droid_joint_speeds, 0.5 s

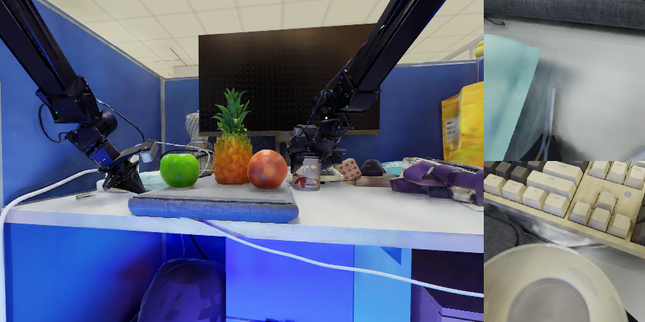R joints 10 129 98 -8 -5 -4, 608 -199 60, 73 19 -66, 25 -97 -1, 76. L joints 1 127 88 -21 31 81, 518 237 13, 43 -50 -75, -90 -17 -40, 4. Camera -30 -18 99, 100 1 -2, 1 -100 0

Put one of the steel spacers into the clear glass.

[-0.02, -0.33, -0.25, -0.08, -0.02, -0.02, 0.31, 0.03, -0.18, -0.15, -0.04, 0.01, 0.03, 1.00]
